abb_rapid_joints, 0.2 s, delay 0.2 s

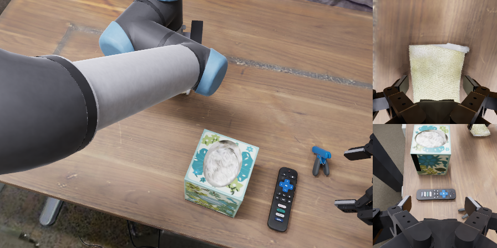R joints -212 -99 124 -97 -59 -121, 413 -200 192, 6 57 -82, 99 -11 0, 85. L joints -198 -55 95 -129 -90 62, 654 182 19, -1 0 -100, -98 -18 1, 85. Camera 150 -2 759, 46 13 -88, 26 -97 0
T_ROB_R: MoveAbsJ [-212.3,-99.0,123.5,-97.4,-58.8,-121.0], vmax, fine, tool0;
T_ROB_R: g_MoveTo 84.6;
T_ROB_L: MoveAbsJ [-197.6,-55.1,94.7,-129.2,-90.3,62.0], vmax, fine, tool0;
T_ROB_L: g_MoveTo 84.8;

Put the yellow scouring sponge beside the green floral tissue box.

T_ROB_R: g_MoveTo 85.0;
T_ROB_L: MoveAbsJ [-197.6,-55.3,94.6,-128.9,-90.3,61.9], vmax, fine, tool0;
T_ROB_L: g_MoveTo 69.0;
